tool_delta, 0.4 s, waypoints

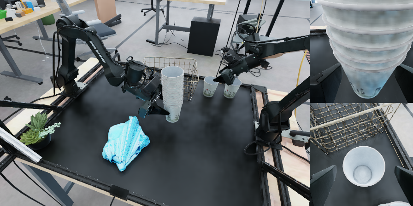R 306 471 718, -61 69 39, 54 1 84, 79. L 58 471 500, 86 30 -41, -43 0 -90, 65. Camera 593, 0 67 74, 100 0 0

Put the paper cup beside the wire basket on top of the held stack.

R493500539500500500493 L500500500500500500496
